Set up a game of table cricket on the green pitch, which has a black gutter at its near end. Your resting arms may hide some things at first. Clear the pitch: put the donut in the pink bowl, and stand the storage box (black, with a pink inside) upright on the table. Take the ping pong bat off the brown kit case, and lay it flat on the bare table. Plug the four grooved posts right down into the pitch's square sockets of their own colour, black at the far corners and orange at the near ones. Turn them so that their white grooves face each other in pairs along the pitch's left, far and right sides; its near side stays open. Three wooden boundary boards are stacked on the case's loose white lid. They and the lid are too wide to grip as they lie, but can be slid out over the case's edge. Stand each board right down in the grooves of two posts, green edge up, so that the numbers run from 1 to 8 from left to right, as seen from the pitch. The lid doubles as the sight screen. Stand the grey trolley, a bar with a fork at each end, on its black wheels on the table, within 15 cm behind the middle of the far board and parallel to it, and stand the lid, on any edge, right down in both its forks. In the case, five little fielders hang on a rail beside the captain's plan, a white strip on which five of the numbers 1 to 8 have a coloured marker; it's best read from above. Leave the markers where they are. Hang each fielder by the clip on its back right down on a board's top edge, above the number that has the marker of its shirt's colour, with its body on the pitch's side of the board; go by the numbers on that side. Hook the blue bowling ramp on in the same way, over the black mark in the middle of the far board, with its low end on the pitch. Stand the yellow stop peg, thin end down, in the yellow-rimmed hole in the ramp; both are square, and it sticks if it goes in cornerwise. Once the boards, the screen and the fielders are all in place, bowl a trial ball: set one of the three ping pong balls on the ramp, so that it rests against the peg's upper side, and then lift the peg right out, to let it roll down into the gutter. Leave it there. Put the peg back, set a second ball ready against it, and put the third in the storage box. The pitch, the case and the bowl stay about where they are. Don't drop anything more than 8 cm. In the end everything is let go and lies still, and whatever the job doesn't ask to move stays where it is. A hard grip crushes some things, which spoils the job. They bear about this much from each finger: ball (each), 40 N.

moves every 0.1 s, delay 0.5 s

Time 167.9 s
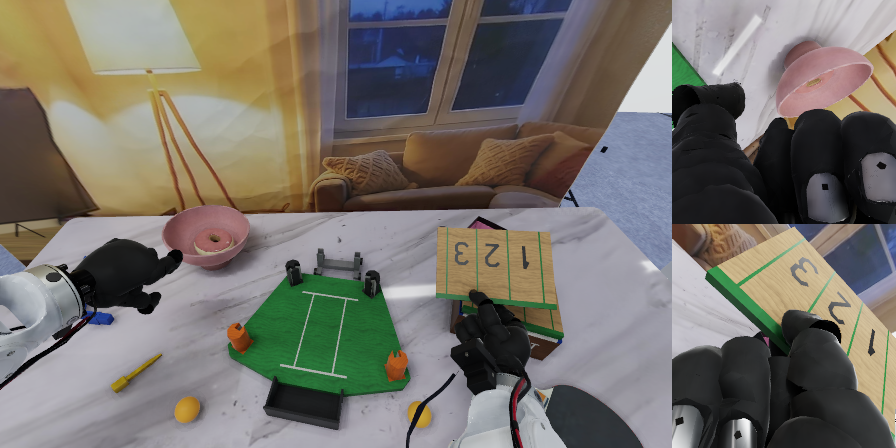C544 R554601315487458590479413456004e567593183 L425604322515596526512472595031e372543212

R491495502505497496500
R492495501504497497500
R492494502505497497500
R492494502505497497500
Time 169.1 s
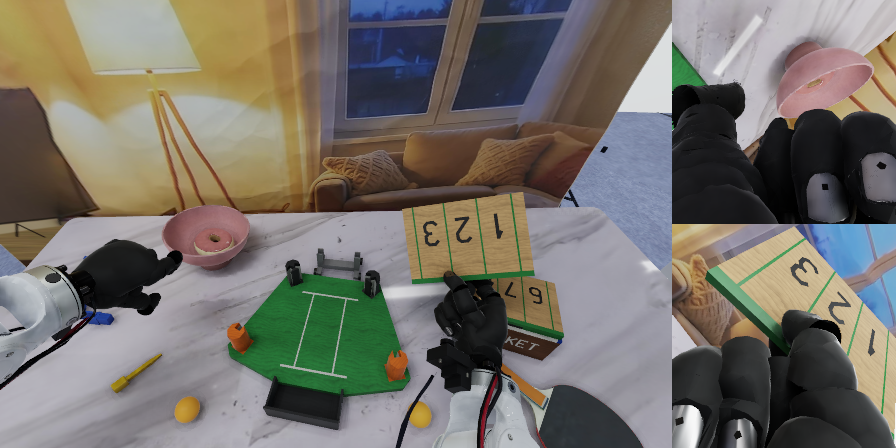C544 R544593318465442573472432432004e570594188 L425604322515596526512473595031e372543212

R498499500
hold
hold
hold
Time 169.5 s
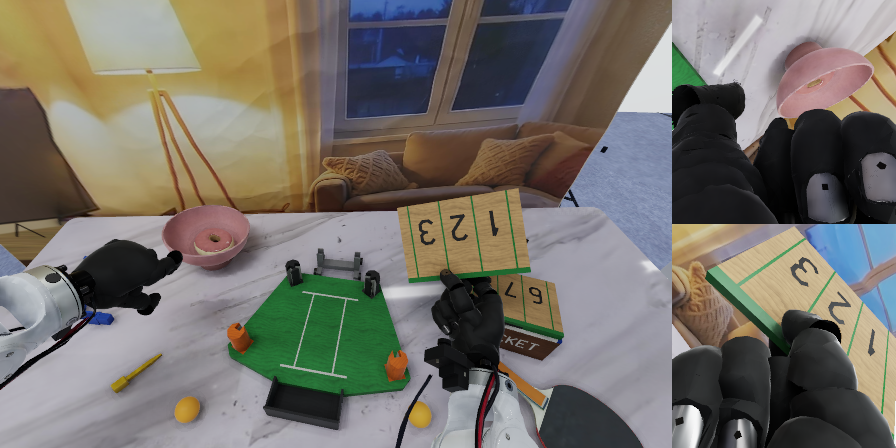C544 R542592318463441572472433431004e571594188 L425604322515596526512473595031e372543212

R492494502506497495500
R484488505512494491500
R482490506513492489500
R483492506513491488500
R483494506512492487500
R483494507512492487500
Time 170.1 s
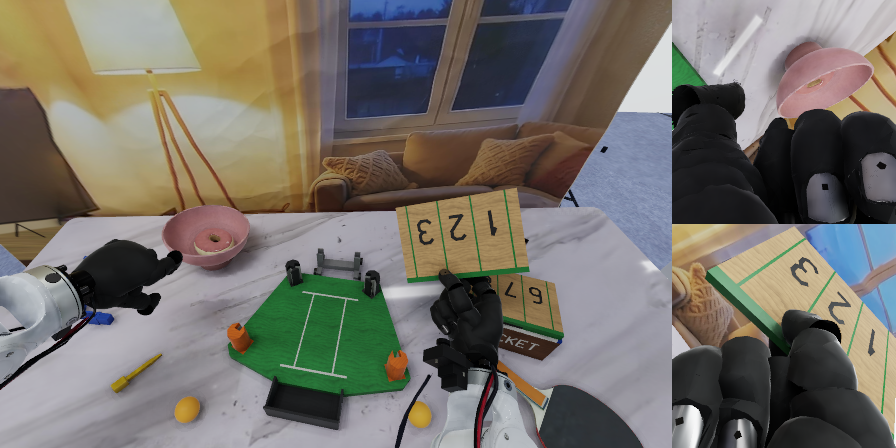C544 R541591318460439569471437428004e571594190 L425604322514596526512473595031e372543212

R484494507512492488500
R484494507513492488500
R484494506513492488500
R484493507512492487500
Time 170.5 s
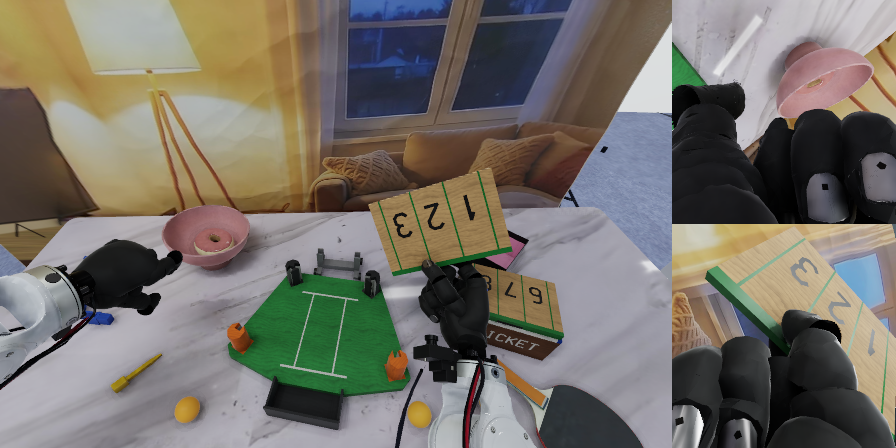C544 R533586321442436551472458414004e573595197 L425604322514596526512473595031e372543212

R484493507512492487500
R484493507513492488500
R485495507512492487500
R485496507512493487500
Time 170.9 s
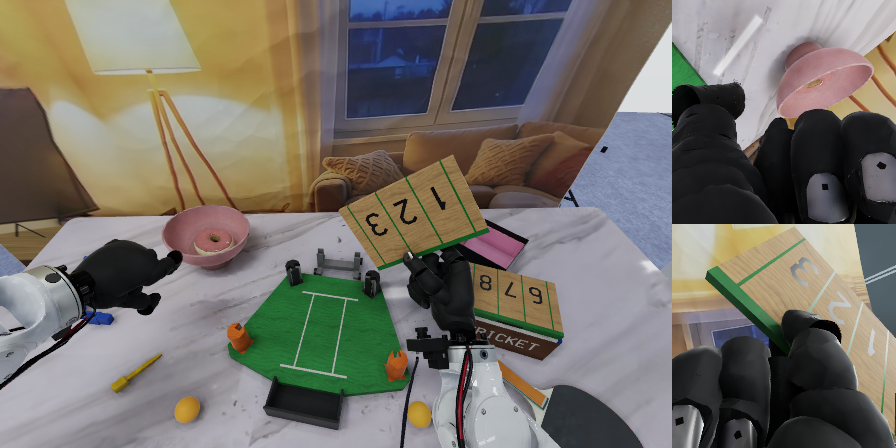C544 R526583323426440530477480405004e575594206 L425604322514596526512473595031e372543212

R486497507512493486500e497496524
R485499508511494486500
R487498509511495487500
R487498508511494486500
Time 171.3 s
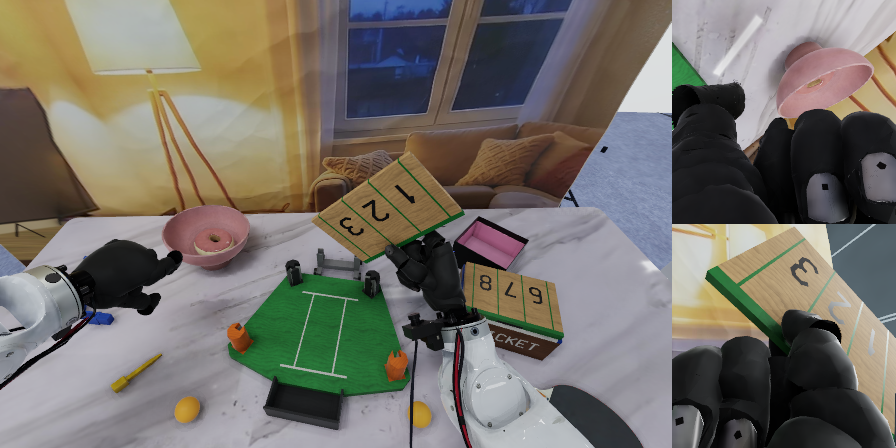C544 R518581325413452511488501401004e576593216 L425604322514596526512473595031e372543212

R486498507510494486500
R486498507511494486500
R486499506511493486500
R485498507511494486500
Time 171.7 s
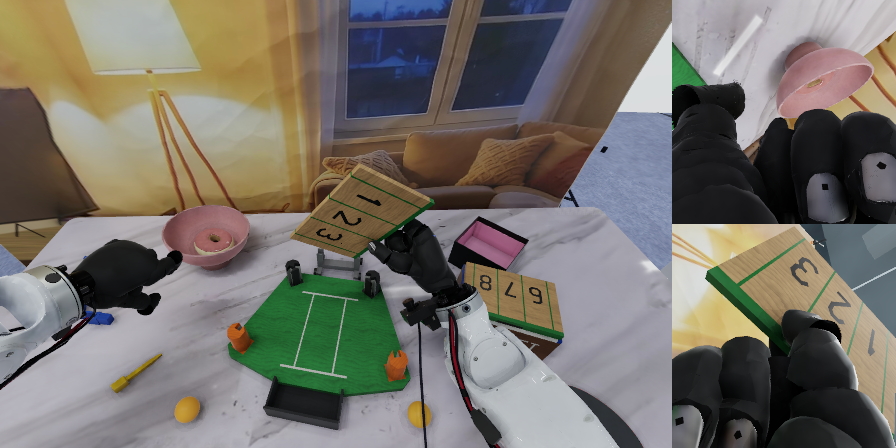C544 R512580327404471495499519402004e576591226 L425604322514596526512473595031e372543212

R485498507511494485500
R486498506511493485500
R485501505512492485500e523449545
R484503504512492484500e512452541
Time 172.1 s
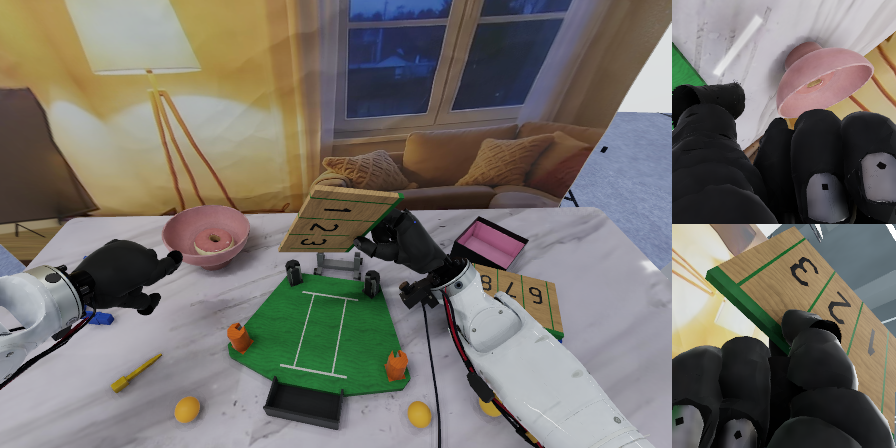C544 R506581329402494483515532407004e577586236 L425604322514596526512473595031e372543212

R484508504512493480500
R486504506511495482500
R486503506510496484500
R484503506510497484500
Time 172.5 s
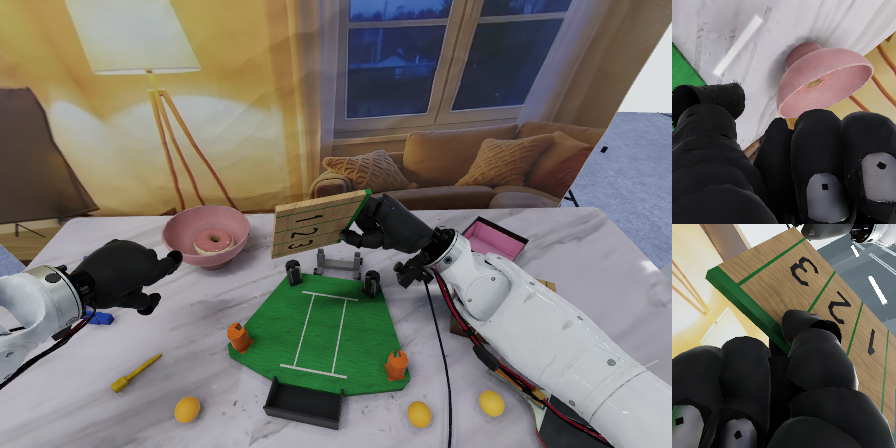C544 R499579331404515476528542414004e582575248 L425604322514596526512473595031e372543212

R484503506510497484500
R484502504510497485500
R484502504510497485500
R484502504510496484500e494479514
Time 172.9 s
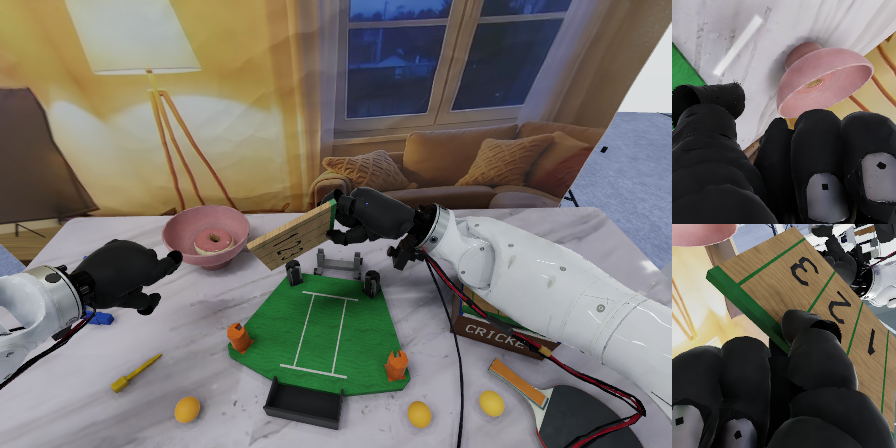C544 R493583332415545473548545424004e583563259 L425604322514596526512473595031e372543212

R483502504510496484500e492477514
R483503504510496483500
R483504503510497484500
R483503503510497485500
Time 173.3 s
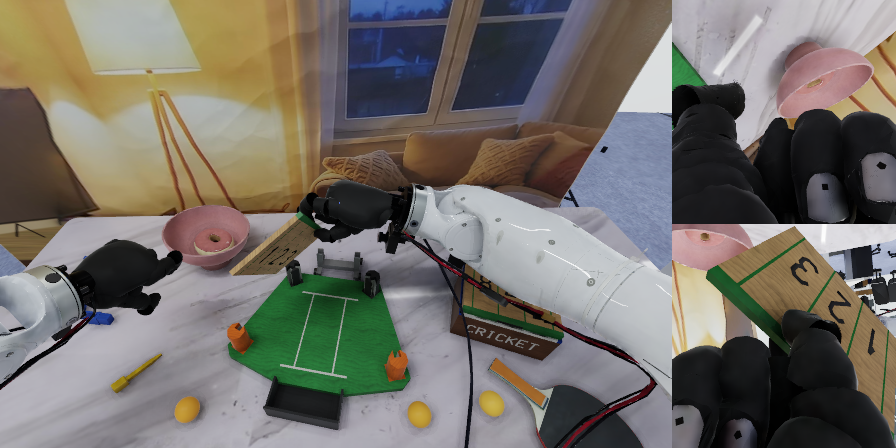C544 R487586335430568478561542432004e581557263 L425604322514596526512473595031e372543212

R483505503510497484500
R483506504510498484500
R483506503510499484500
R483507502510500484500e485483509
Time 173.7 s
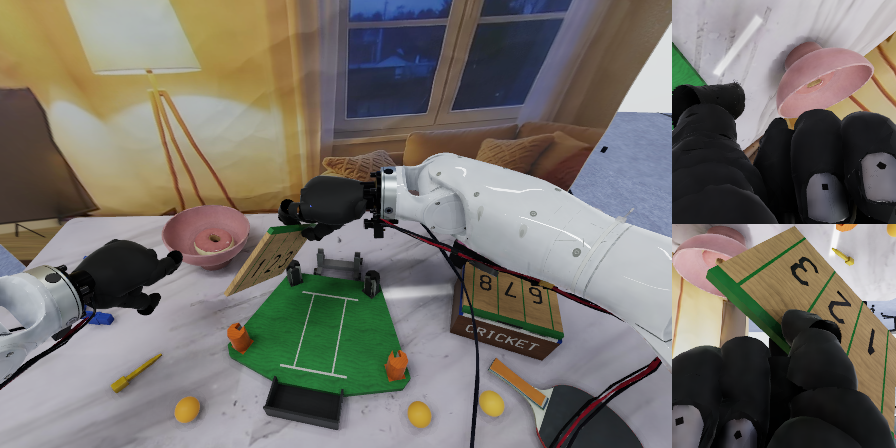C544 R481588337449585486573534441004e577550268 L425604322514596526512473595031e372543212

R482508501510500484500e482483508
R483509502510499483500
R483509502510499483500
R483509503510500484500
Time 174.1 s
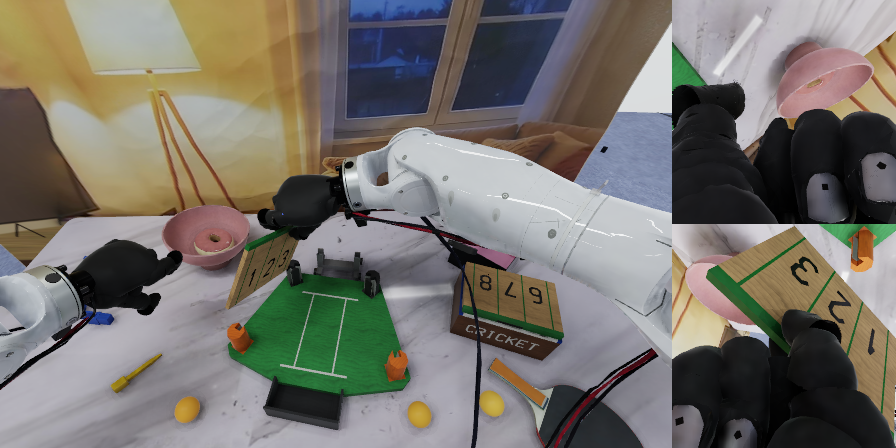C544 R476592339472596499581523446004e572545272 L425604322514596526512473595031e372543212

R488511502506500489500
R493511500503500494500
R498511502502501496500
R497510501
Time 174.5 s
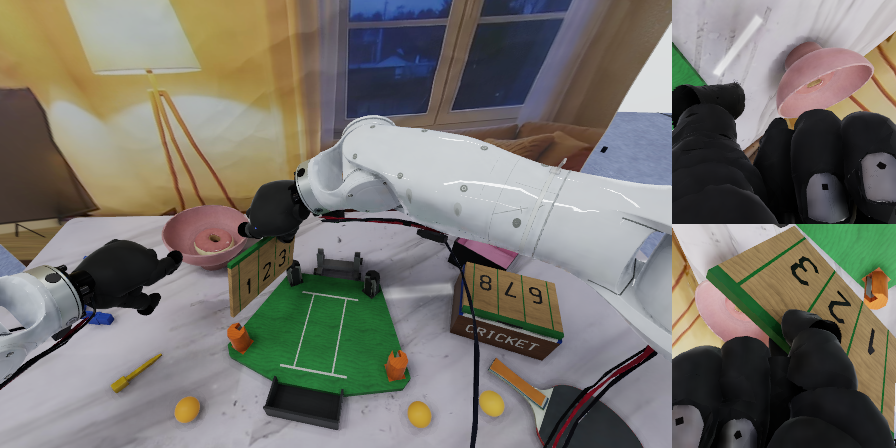C544 R469596340497599513585509449004e565540275 L425604322514596526512473595031e372543212

R497509500501500498500
R498509500501500498500
R497508499501500498500
R498508500501501498500
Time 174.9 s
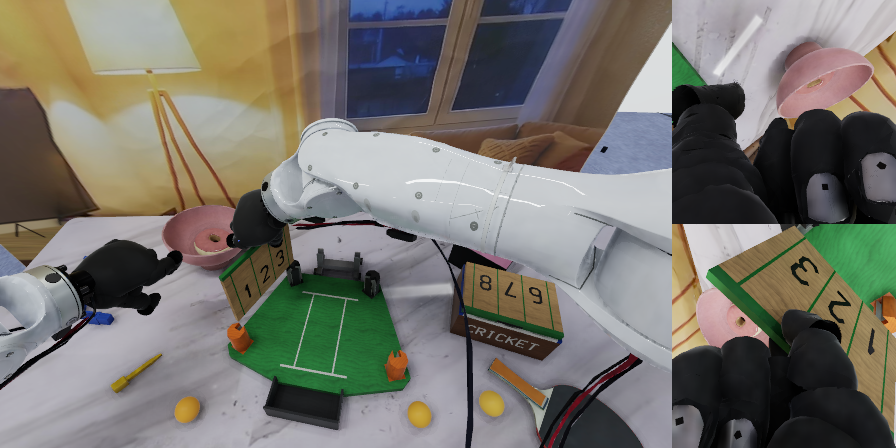C544 R466600341509598520586503449004e558538276 L425604322514596526512473595031e372543212

R498506500
R499503500
hold
hold
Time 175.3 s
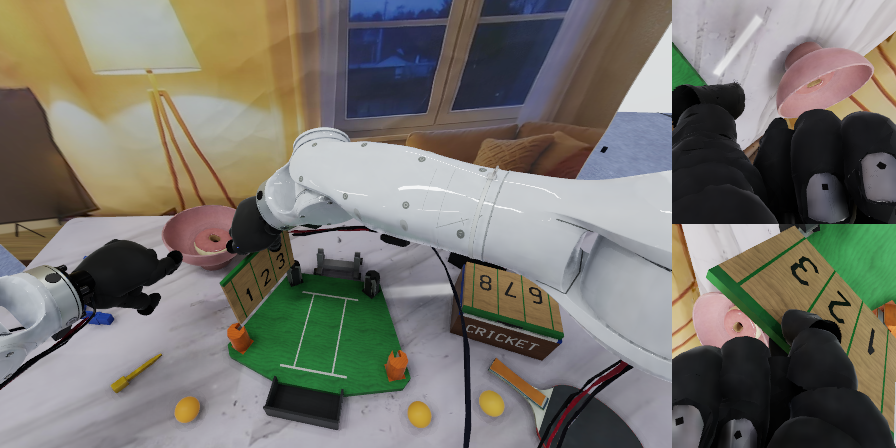C544 R465603341511597521586501449004e556539276 L425604322514596526512473595031e372543212

hold
R499504500501500501500
R498506500501500502500
R498508498501500503500
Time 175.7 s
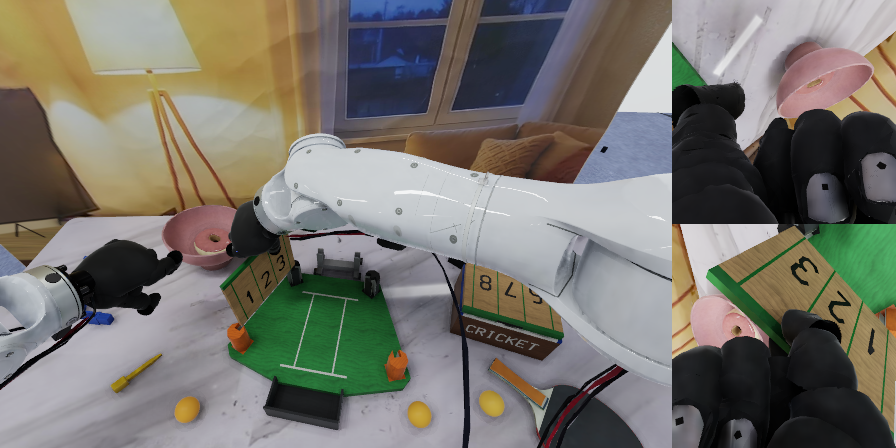C544 R465605341512597522586501449004e555540276 L425604322514596526512473595031e372543212

R499507499
R501505499
hold
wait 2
R500503501
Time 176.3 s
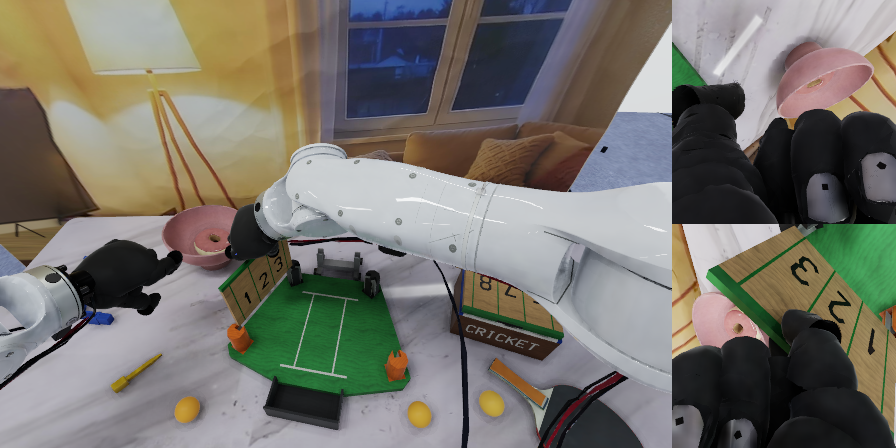C544 R464607341510597524586504448004e555541276 L425604322514596526512473595031e372543212

R500506501
R500507499
R499507499
R499507499500499501500
R500506499
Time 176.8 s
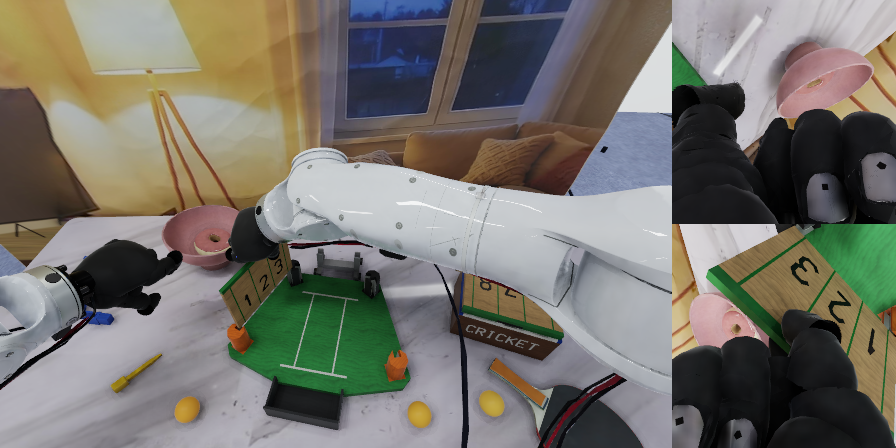C544 R464608341509597524586504448004e555542275 L425604322514596526512473595031e372543212

R501507500
R501508501
R500507500
R499506499
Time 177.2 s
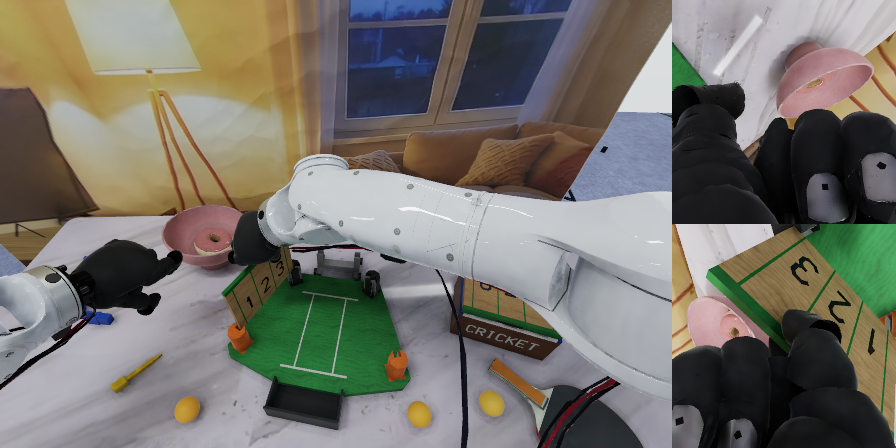C544 R464610341509597524586505449004e555543275 L425604322514596526512473595031e372543212

R499507499
R499507499
R499507499
R500507500
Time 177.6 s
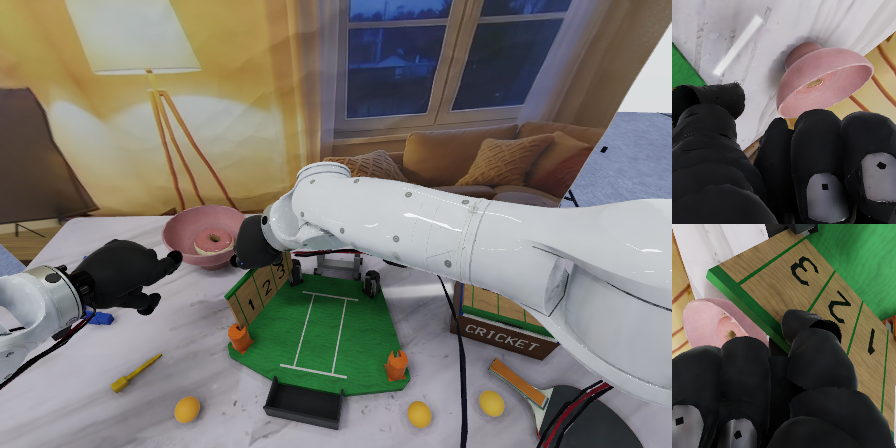C544 R464613341509597524586505449004e554544275 L425604322514596526512473595031e372543212

R500507500
R500507500
R500507499
R500507499
